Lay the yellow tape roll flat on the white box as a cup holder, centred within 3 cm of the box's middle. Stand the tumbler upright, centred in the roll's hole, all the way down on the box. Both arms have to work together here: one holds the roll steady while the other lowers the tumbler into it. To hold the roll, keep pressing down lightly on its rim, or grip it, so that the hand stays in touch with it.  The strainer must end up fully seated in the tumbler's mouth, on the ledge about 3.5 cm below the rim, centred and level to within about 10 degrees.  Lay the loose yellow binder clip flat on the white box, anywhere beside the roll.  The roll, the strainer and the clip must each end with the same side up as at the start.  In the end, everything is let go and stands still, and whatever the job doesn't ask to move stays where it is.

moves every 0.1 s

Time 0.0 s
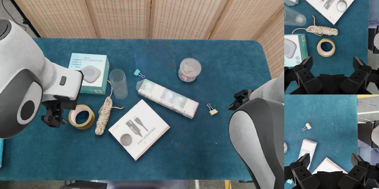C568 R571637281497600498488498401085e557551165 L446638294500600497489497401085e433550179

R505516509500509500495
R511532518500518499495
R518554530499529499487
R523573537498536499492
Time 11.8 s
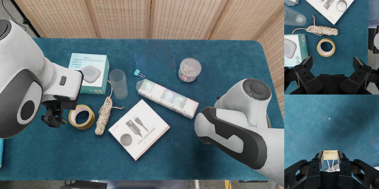C568 R572687293501600497416499446029e562544214 L446638294500600497489497401085e433550179

R417459491504494500490
R416481489503494501490
R417498490502494501490
R421513491502494501490
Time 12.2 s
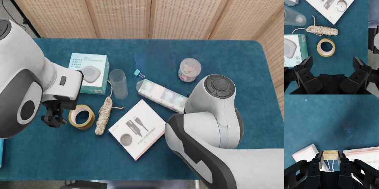C568 R545681292502600499420501440029e556543205 L446638294500600497489497401085e433550179

R424522495501494502490
R437530500501495503490
R449534503501496503490
R469531506500498502490
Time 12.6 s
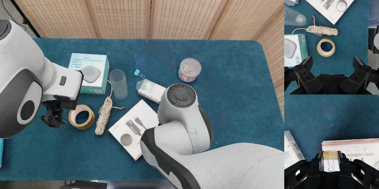C568 R526688290502600499424501435029e554544213 L446638294500600497489497401085e433550179

R484526507
R493516506
R498507506
R501501506503500501490
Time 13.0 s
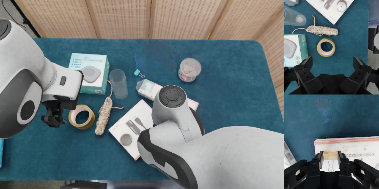C568 R523694290501600497424499435029e553546222 L446638294500600497489497401085e433550179

R502497506503500501490
R503496505503500501490
R503497505503500501490
R503497505503500501490
R503497504503500501490
R503497504
R504497504
R504497504
R504497504
R504497504
R504497504
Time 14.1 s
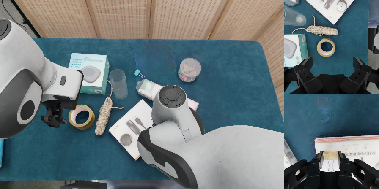C568 R522694291500600498424499435029e553546222 L446638294500600497489497401085e433550179

R504497503
R504498501
R502498498
R501499497
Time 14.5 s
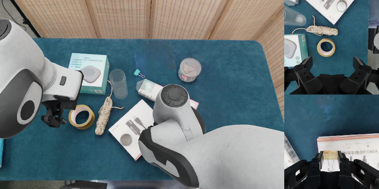C568 R523693293500600500423500436029e554546222 L446638294500600497489497401085e433550179

R501499497
R501499497
R501499497
R501499497
R501499497
R501499497
R502499497
R502499498
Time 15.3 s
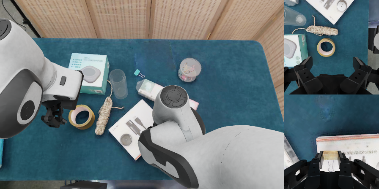C568 R523694292500600500424500435029e553546222 L446638294500600497489497401085e433550179

R502498498
R502498499
R502497499
R502503500 L498517508500504500491
R503508500 L496535516501507500491
R503513500 L493558527501512500480
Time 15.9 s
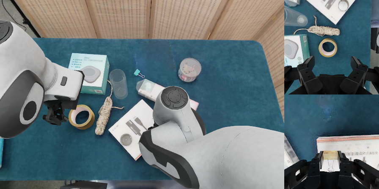C568 R523694292500600500425500434029e554546222 L446641297500600499487499401076e433549182

R503517501 L490578533500516500488
R501517501 L488589536499518500477
R500515502 L488594538498519501487
R500511502499503500490 L489592534498517502481
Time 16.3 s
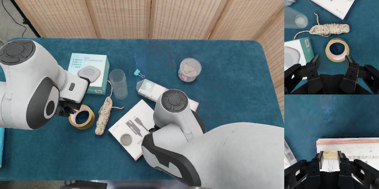C568 R524697291500600501425501433029e554547225 L444663306502600502471502404053e434544201

R500508503499503500490 L490589530498514502492
R500505503499503500519 L492575521498511502492
R500504504499503500519 L494561515498508502500
R500504504499503500519 L496538512498505501500
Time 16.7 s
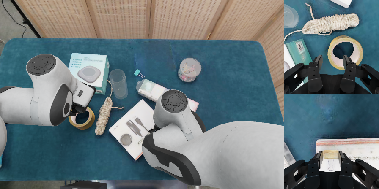C568 R524698291500600501425500433040e554547226 L442685311500600500462500407045e436543225

R500504504499503500514 L498519510499503501500
R496488502499501500500 L499507508
R492472501499500500500 L499502507
R477459495499494500493 L499501505
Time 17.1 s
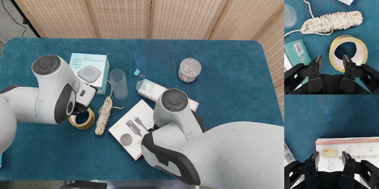C568 R523696292500600500425500434048e554546224 L442688312500600500462500408045e437544230

R463447488500487500493 L498502504
R442448478500479499485 L498502503
R428454469500473499491 L498502503
R422468465500471500485 L498503503
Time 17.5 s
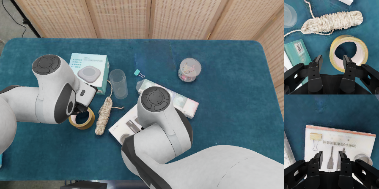C568 R508684287501600501440501420033e551544212 L442688312500600500462500408045e437544230

R423480465499471500492 L498503503
R439493472498477501490 L498503503
R453502479497482501500 L498503503
R472508488496488500500 L498503503
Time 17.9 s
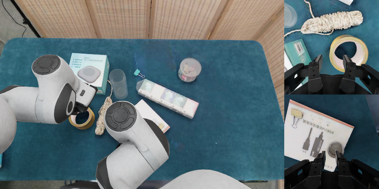C568 R491681279500600503459503409022e548544208 L442688312500600500461500408045e437544230

R483512494496492500500 L498503503
R489510498496496500500 L499503503
R490507500497497501500 L500503502
R491504501498498501500 L500503501
